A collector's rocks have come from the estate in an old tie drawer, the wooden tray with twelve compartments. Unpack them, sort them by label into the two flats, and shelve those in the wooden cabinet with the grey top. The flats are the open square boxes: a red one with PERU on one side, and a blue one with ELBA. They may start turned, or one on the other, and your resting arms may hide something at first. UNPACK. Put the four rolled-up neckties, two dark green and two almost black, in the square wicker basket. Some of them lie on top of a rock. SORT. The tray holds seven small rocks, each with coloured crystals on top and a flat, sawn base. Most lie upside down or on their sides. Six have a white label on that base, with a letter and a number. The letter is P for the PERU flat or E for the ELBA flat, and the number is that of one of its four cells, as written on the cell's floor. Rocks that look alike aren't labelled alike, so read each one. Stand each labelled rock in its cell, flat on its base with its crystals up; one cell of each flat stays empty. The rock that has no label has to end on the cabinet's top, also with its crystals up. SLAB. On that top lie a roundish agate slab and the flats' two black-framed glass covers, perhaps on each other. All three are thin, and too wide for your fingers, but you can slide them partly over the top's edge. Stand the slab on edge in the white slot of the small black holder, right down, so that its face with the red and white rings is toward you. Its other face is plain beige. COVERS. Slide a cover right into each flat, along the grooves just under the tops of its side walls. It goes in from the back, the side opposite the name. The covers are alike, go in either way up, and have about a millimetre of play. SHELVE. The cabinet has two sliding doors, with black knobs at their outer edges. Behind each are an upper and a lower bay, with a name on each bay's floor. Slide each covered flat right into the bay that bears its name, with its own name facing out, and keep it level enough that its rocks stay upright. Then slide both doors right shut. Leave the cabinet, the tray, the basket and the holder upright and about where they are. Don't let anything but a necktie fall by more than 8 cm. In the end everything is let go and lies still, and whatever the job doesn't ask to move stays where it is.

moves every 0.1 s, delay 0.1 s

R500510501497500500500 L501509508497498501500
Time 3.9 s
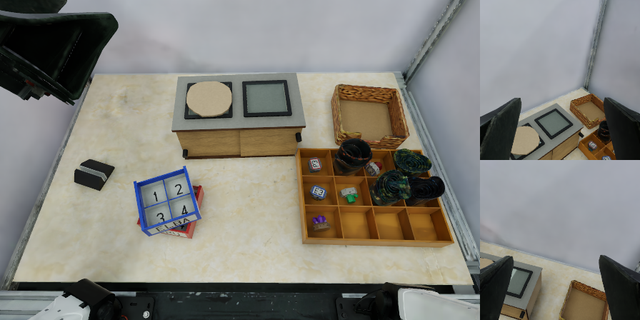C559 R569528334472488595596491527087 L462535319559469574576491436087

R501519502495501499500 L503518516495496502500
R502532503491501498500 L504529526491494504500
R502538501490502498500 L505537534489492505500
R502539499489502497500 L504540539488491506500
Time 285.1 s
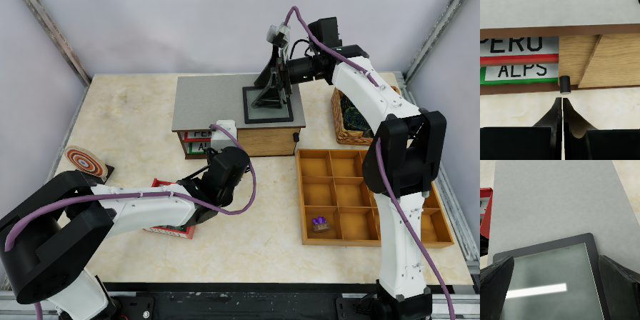C559 R509631380403525505509518598086 L486657349510535593600498490016

R511516498499499497500 L477504471493528510500
R512517495498499497500 L477503474494528510500
R512517492496498497500 L478504472494530510500
R512516489495498497500 L480508469493531511500
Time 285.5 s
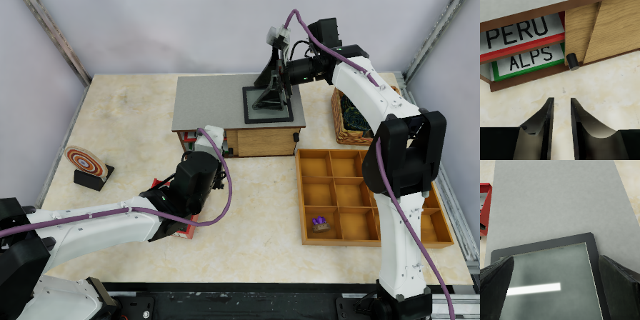C559 R509631380403526503507513599086 L480653342530538588594503467017

R513515487493498497500 L479513467492531511500
R512515485492498497500 L479515466492532512500
R512515484492499497500 L480518463491533512500
R512515485493500496500 L480520461490533512500
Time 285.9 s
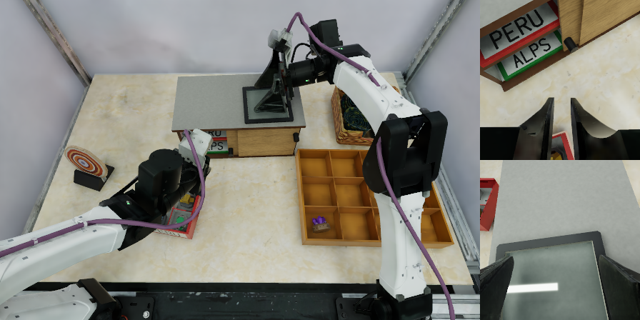C559 R510631378403525500503512599087 L474649337548542577583508445017

R511515484493500496500 L481521459490533511500
R511515483493501495500 L481524457489534511500
R512514483492502495500 L481526455489534511500
R512514483492503494500 L482526454488535510500
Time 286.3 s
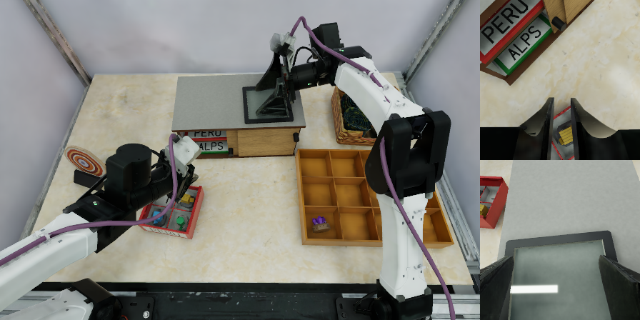C559 R510631374403523497499511599087 L467649330562549562565512425017

R512515485492503494500 L484523454489535509500
R511515488493503494500 L485517455490535507500
R511515491493504493500 L486510458491535505500
R510515493494504493500 L486507459492535504500
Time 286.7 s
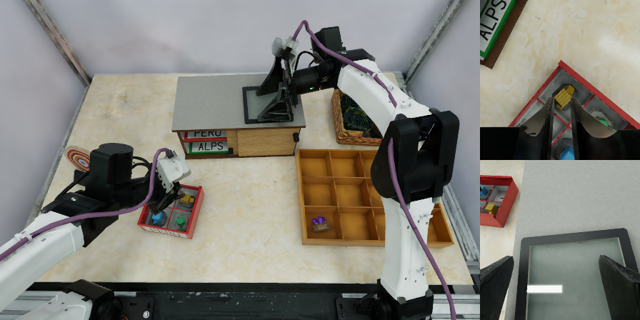C559 R511631371403522495498513599087 L461654321570560539541511410017

R510515495494504493500 L486509457491535504500
R510515497494504494500 L486512455490534503500
R509515498494504494500 L487512454490532502500
R509515498494504494500 L491508460491526500500
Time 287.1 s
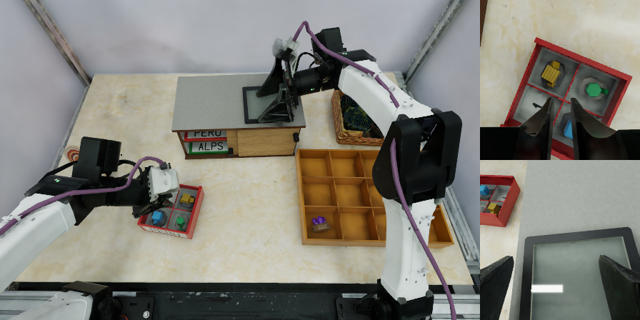C559 R511631370403523495498513599087 L455656315572567517514510401017

R509515498494504494500 L494506463491522499500
R509515498494504494500 L496504467492519498500
R509515498494504494500 L496503471492516497500
R509515498494504494500 L496502474492513497500
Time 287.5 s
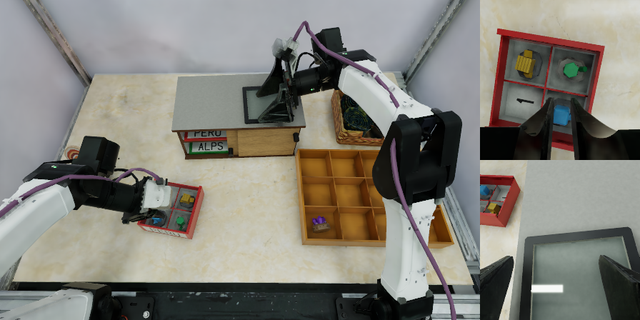C559 R511631370403523495498513599087 L452658309571571501494508400017

R509515498494504494500 L497500476492511496500
R509515498494504494500 L498500477492510496500
R509515498494504494500 L497500478491509497500
R509515498494504494500 L497500478491508497500
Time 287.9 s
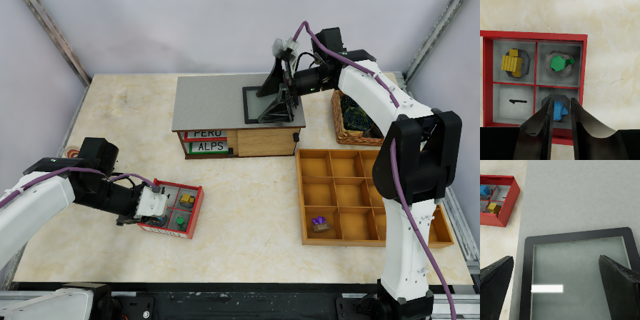C559 R511631370403523495498513599087 L450658306570571493484506402017

R509515498494504494500 L498500481491505497500
R509515498494504494500 L499500483492503497500
R509515498494504494500 L500499485492501497500
R509515498494504494500 L500499486492500497500
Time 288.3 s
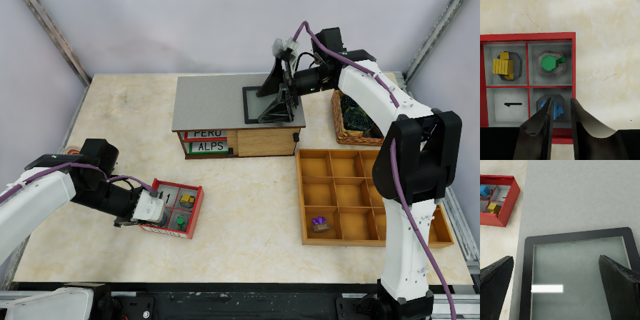C559 R511631370403523495498513599087 L450658304569571489478506403017

R509515498494504494500 L500499487492499497500
R509515498494504494500 L500500487492499497500
R509515498494504494500 L501499488493499497500
R509515498494504494500 L503498491495499497500
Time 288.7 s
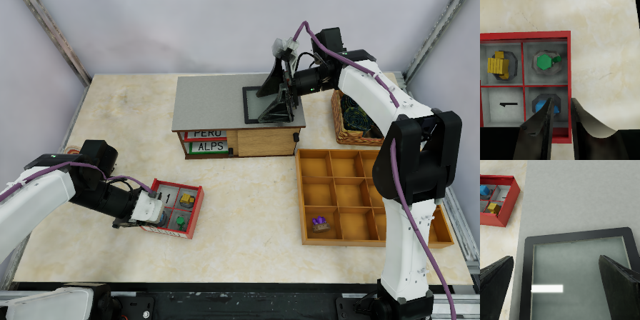C559 R511631370403523495498513599087 L449659303569571486479502402017

R509515498494504494500 L504498493497500497500
R509515498494504494500 L503498496498500498500
R509515498494504494500 L502499498
R509515498494504494500
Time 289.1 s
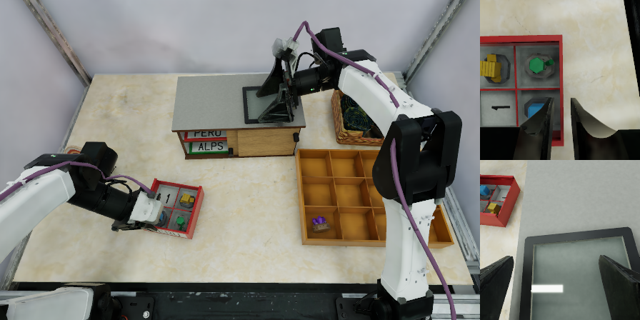C559 R511631370403523495498513599087 L450658301571569484479499402017

R509515498494504494500
R509515498494504494500
R509515498494504494500
R510513498494504493500 L502500504501496500500
R510510498495504493500 L505499507501493499500
R510504500496505493500 L510497515502486498482
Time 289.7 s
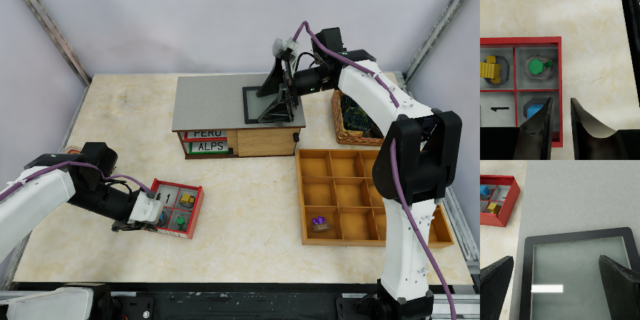C559 R511631370403523495498513599087 L450658301571568485480499402017

R510498502497505493500 L515495521503480497482
R509491506498506493500 L519496524504474496490
R509485510500507494500 L522496526503472495500
R506481517502508495500 L522497529503469495500
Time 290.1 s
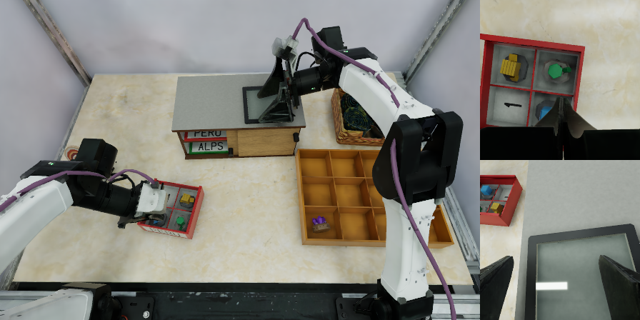C559 R512630369404526496501519598087 L454656306574567501499503400000

R504478523505509497500 L521496534503468494500
R503478529508509498500 L519498536503467495500
R502478533510509499500 L516498539504465496500
R502479538512509500500 L515497541505464497500
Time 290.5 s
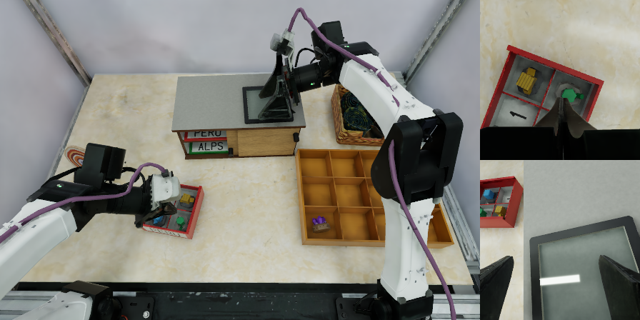C559 R512629371405530499508527596087 L461656311575563519523502403000

R501480542514509500500 L515496543507463497500
R501480543516509500500 L514495545508462496500
R501481544516509501500 L513495546509461495500
R501480539516508501500 L512495546509461494500
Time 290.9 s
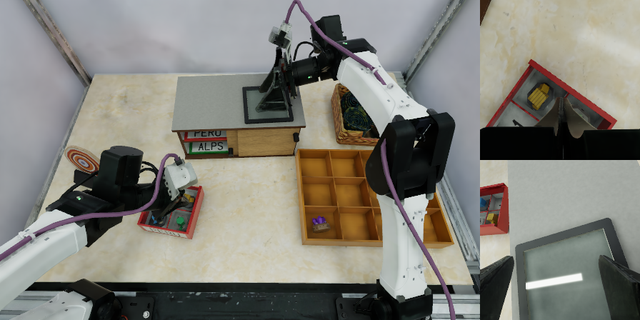C559 R511629377405531505514529595086 L467657318568562539547503412000

R501480535516507501500 L512495546510460494500
R502481529516505501500 L512494546511460494500
R503481526517504501500 L512493545512460493500
R503481525518503501500 L511491546512460492500
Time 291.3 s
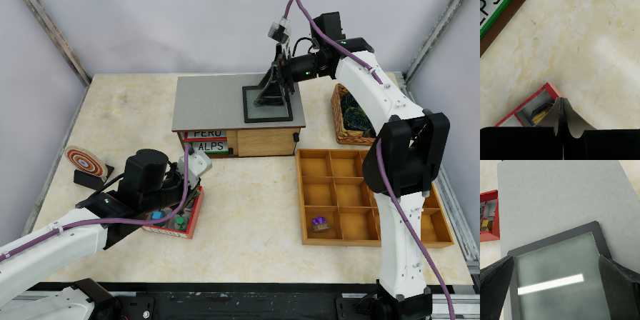C559 R511629379405531507517531594086 L473660325555562556569504427000

R503481525518503500500 L511487547514459491500
R503483525519503500500 L513481549515459490500
R503484525519502501500 L514477550517459490500
R503488522518502501500 L515476550517459489500
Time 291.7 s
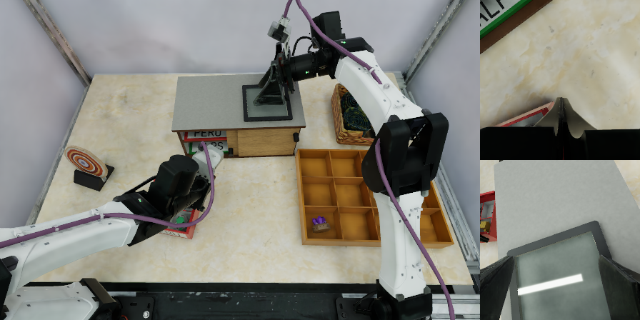C559 R511629381406531509519529594086 L477665332537561570586506450000

R503491519516501501500 L515477548518460488500
R503494517515500502500 L514480545517460488500
R503497514514499502500 L512482542517461489500
R503501513513499501500 L509484540516466490500
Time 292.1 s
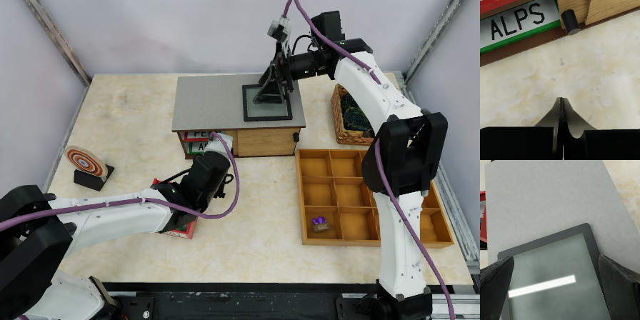C559 R511630383405531511519524595086 L483667342517556581597506476000

R503504511511499501500 L504487538515472491500
R503506509509499501500 L498491534512479493500
R504507508508499501500 L497492533511485494500
R504507507507499501500 L498488534511489494500
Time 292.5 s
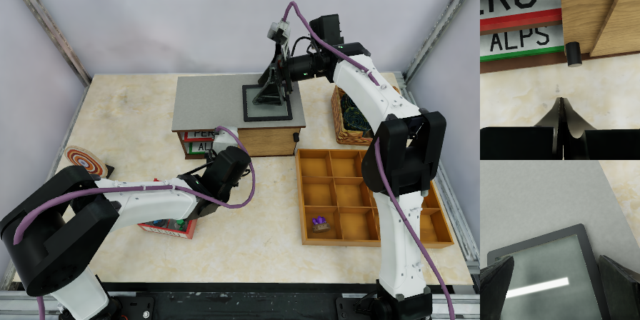C559 R511631384405529511518521596086 L485670348505553585599504491000

R504508506506500500500 L497485537512489494500
R505508506505501499500 L498481534512491494500
R505507506504501499500 L500480529511492495500
R505506506504502498500 L500480522510493496500
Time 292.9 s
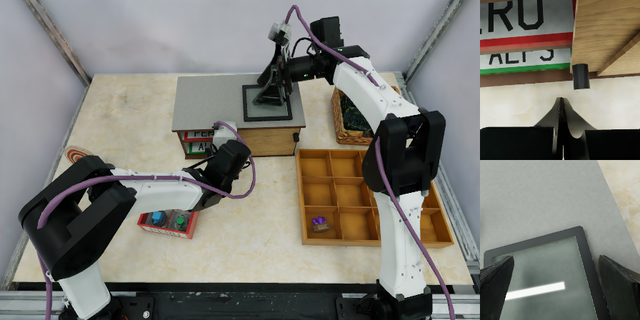C559 R510632384404527510515518597086 L484671354502552586600503495000

R505506506504502498500 L501480518510494496500
R505506506504502498500 L502482515509494497500
R505506506503502498500 L503483513509494497500
R505506505503502498500 L508483513509494497500
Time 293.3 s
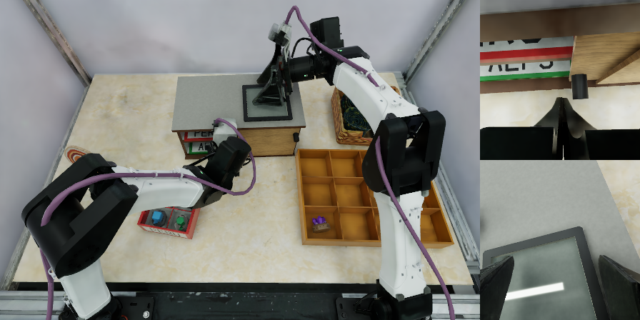C559 R510632384404526510515517597086 L485671356502551586600502496000

R505505505502502498500 L512483512509494498500
R504505504502502498500 L517483511509494498500
R503505504501502498500 L518483511508494497500
R503505504501502498500 L519482509509494497500
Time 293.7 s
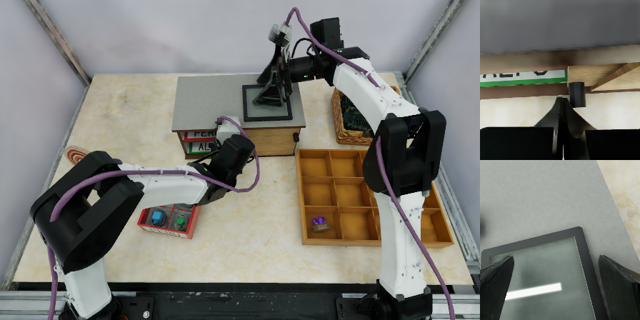C559 R510632384404526510515516598086 L488671357502551586600504496000

R503505504500502498500 L516482508509494496500
R503505504500502498500 L511482508509493496500
R503504504500502498500 L509482508509494495500
R503505504500502498500 L508482508509494494500
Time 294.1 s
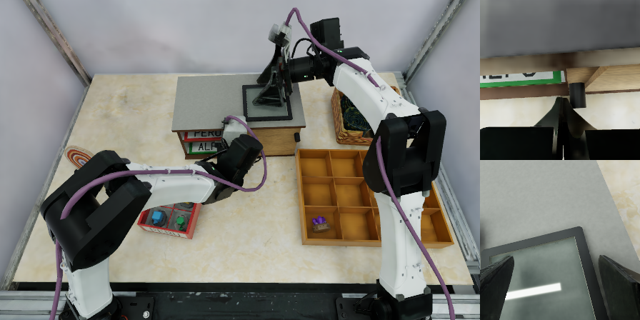C559 R510632384404526510515516598086 L490671357500551586600505497000

R503505504500502498500 L509482508509495494500
R503505504500502498500 L504481505509495494500
R503504504500502498500 L500480502509495494500
R503505504500502498500 L496477497508495495500
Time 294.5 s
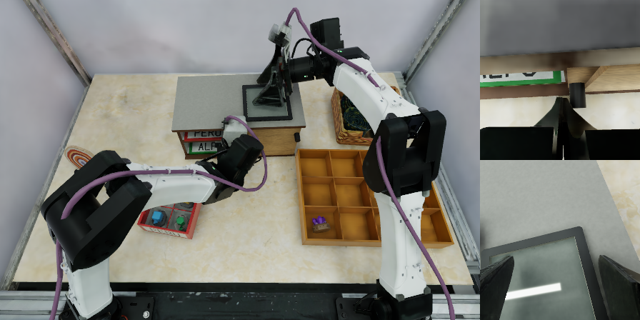C559 R510632384404526510515516598086 L490671357500550586600505497000

R503504504500502498500 L494475492508495495500
R503505504500502498500 L491473490508496496500
R503505504500502498500 L489473491508495497500
R503504504500502498500 L488477493507495497500
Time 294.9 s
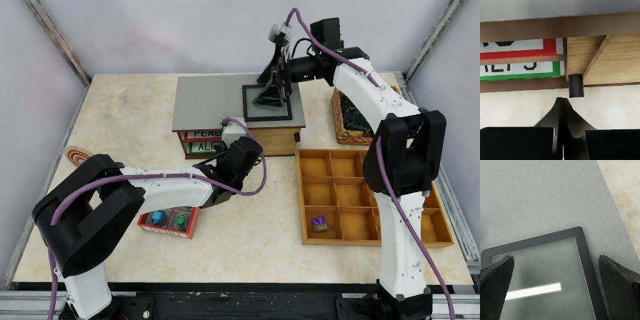C559 R510632384404526510515516598086 L490668354502549587600502496000

R503504504500502498500 L490480494506494498500
R503505504500502498500 L490482493506494498500
R503504504500502498500 L491482493506494498500
R503505504500502498500 L490482492506494499500
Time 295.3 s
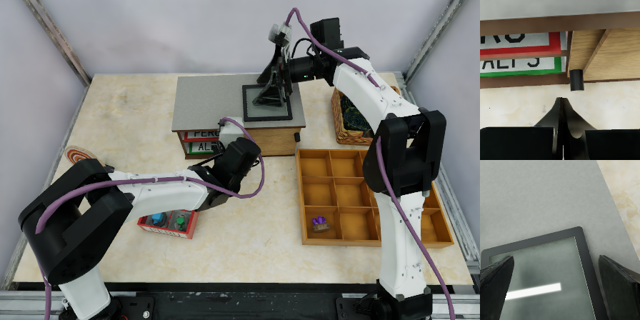C559 R510632384404526510515516598086 L490665352503549587600500496000

R503505504500502498500 L489483494506494499500
R503505504500502498500 L489485497506494500500
R503504504500502498500 L488488498505494500500
R503504504500502498500 L488489499505494500500
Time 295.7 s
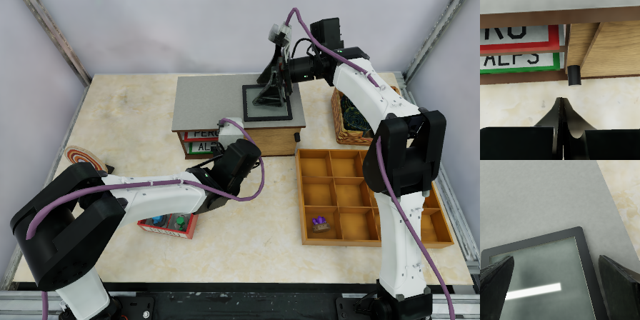C559 R510632384404526510515516598086 L490664351503548588600500496000

R503505504500502498500 L488489499505494500500
R503504504500502498500 L489489499505494500500
R503504504500502498500 L491489500505495500500
R503504504500502498500 L495491502504496499500
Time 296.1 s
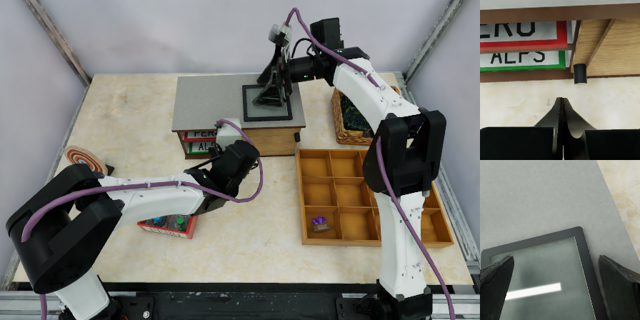C559 R510632384404526510515516598086 L488662351501546589600500499000

R503504504500502498500 L497495502503497499500
R503505504500502498500 L499498502
R503504504500502498500
R503504504500502498500
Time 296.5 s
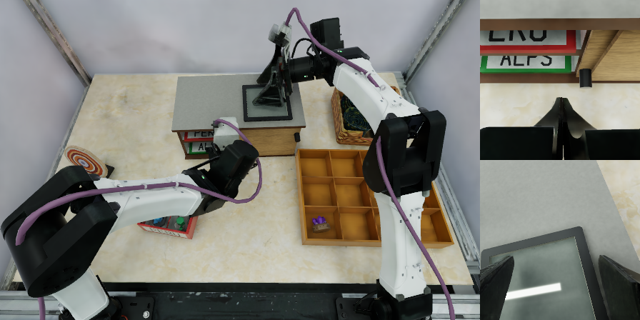C559 R510632384404526510515516598086 L486661351498544590600500502000

R503504504500502498500
R503505504500502498500
R503504504500502498500
R503504504500502498500 L501502499
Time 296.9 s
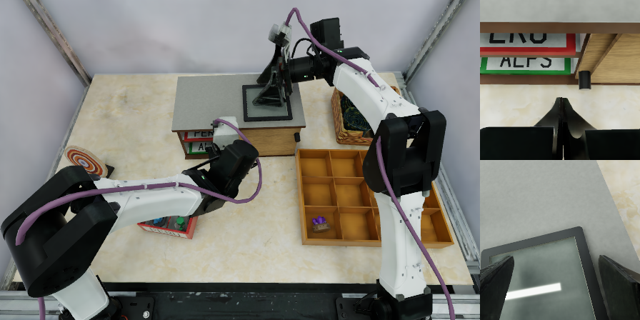C559 R510632384404526510515516598086 L487661351498543590600499502000

R503505504500502498500 L501502499
R503504504500502498500
R503505504500502498500
R503506503 L498500496499504501500
R503507502 L496499493499508502500
R504509499500501498500 L491496486498515503518
R505510495499500498500 L489488483498522503518
R505510492498498498500 L489484481498527503516
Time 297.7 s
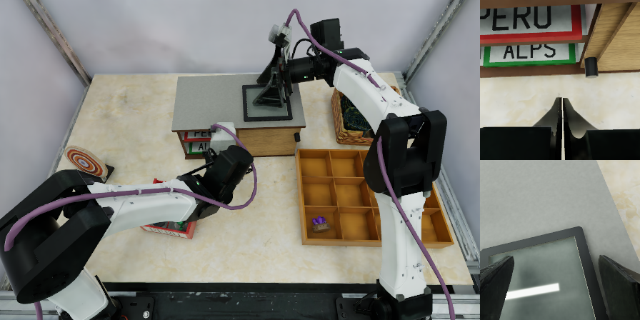C559 R510632384404526510514513598086 L484662346505546589600502493016

R506510489497497498500 L488483483498529503500
R506510486495496498500 L488487482497531504500
R507509484494495498500 L490492479497533506500
R507508481492495498500 L490494477497534506500
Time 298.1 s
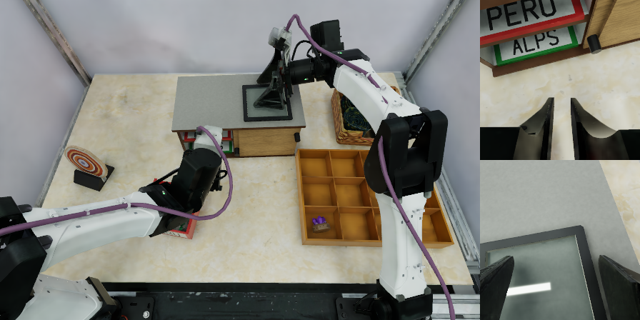C559 R511633384404527509511506599086 L478657341525548584596502470017

R507508479490496499500 L490497474496535507500
R507508479490496499500 L489500472495535508500
R506508477489497500500 L488503470494536508500
R506508475489497499500 L488506467494536508500
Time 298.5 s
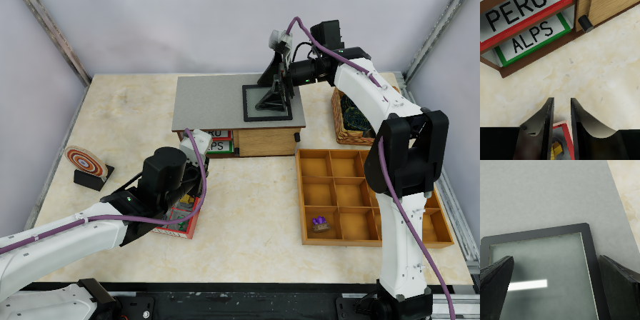C559 R511633382404527506508505600087 L472653335544550575585506447017

R506508473489497499500 L487508465493536508500
R505507472489497499500 L488509463493537508500
R505508472489497499500 L488509462493537507500
R505508472489497498500 L488510461493538506500
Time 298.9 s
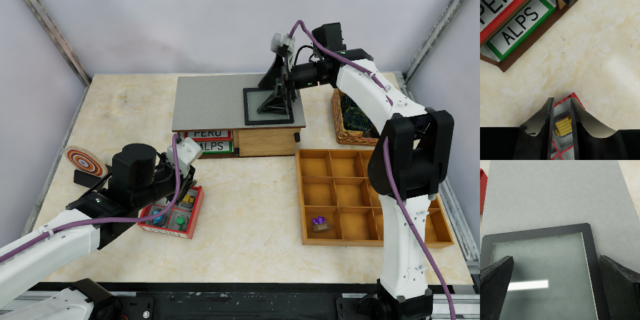C559 R512633378404527504505505600087 L466653329558556560567509427017

R504508473489497498500 L488508460493538505500
R504508475489498498500 L489506460494538504500
R504508476489498498500 L491501461495538503500
R505507479489499498500 L492496464496538501500
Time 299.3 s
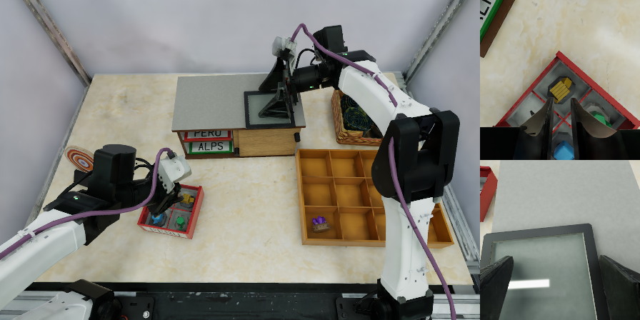C559 R513633375404527502504505600087 L459657319567565535541507409017

R504507483490499498500 L491494465496538500500
R504508484489500498500 L490497464495537500500
R504507484489500498500 L491499463494535499500
R504507484489500498500 L496497468495529497500
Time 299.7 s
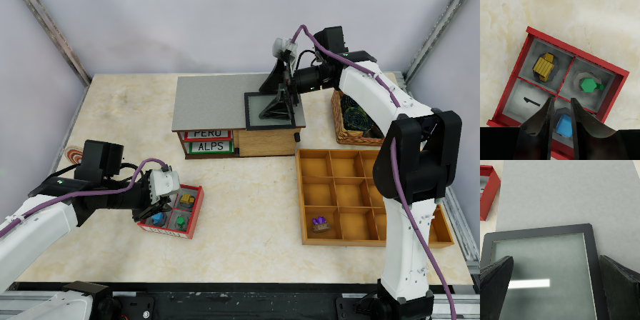C559 R513633375404527502503505600087 L454658313570570515516506401017

R504507485489500498500 L498495471495525495500
R504507485489500498500 L499493476496520494500
R504507485489500498500 L499491480496517494500
R504507485489500498500 L500491483496515494500
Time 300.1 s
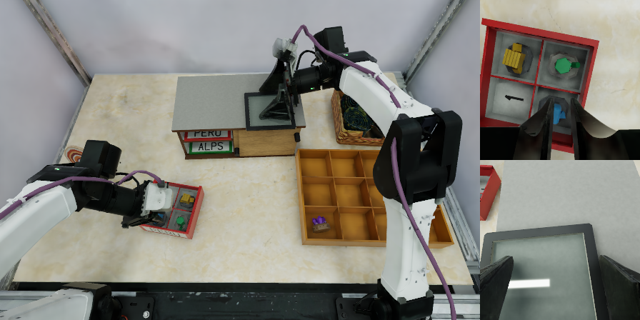C559 R513633375404527502503505600087 L450660306569573498495503400017

R503507485489500498500 L502490484496513494500
R504507485489500498500 L502491486496511493500
R503507485489500498500 L501491486496510494500
R504507485489500498500 L500491488496509494500
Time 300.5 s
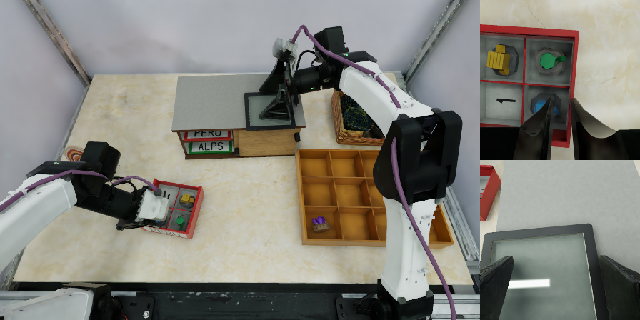C559 R513633375404527502503505600087 L449661303568573491485502401017

R504507485489500498500 L502490491496507494500
R504507485489500498500 L503490493496505494500
R504507485489500498500 L504490495496502494500
R503507485489500498500 L504490495496501494500
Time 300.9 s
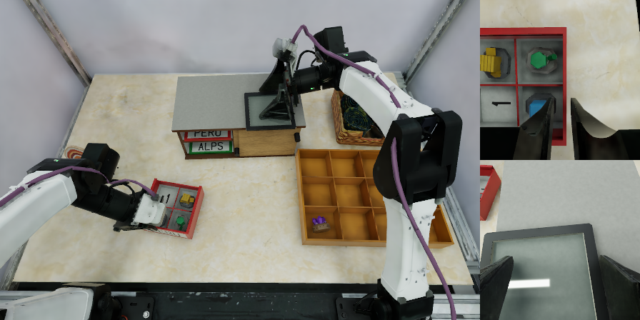C559 R513633375404527502503505600087 L449661302568572487479502402017

R504507485489500498500 L504490496496500494500
R504507485489500498500 L504490496496500494500
R504507485489500498500 L505491496496500495500
R503507485489500498500 L506493496497500495500
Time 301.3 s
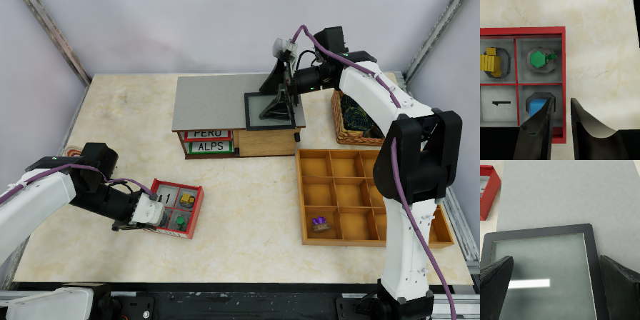C559 R513633375404527502503505600087 L448659302569571486479501402017

R503507485489500498500 L505495496497500496500
R504507485489500498500 L503497497498500498500
R504507485489500498500 L501499499
R504507485489500498500
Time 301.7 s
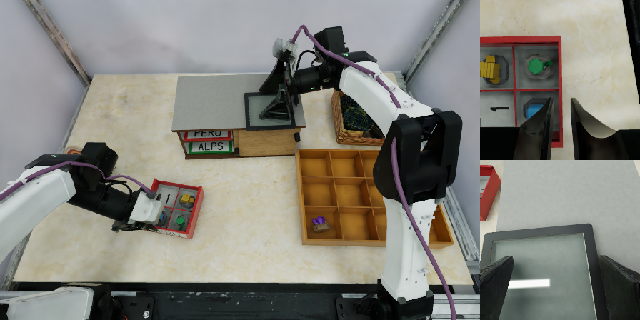C559 R513633375404527502503505600087 L450658301571568484479499402017

R504507485489500498500
R504507485489500498500
R504507484489500498500 L502504503502499500500
R504507483489500498500 L504507505
R505506481488500498500 L508514504503499500500
R505505480487501498500 L512520501
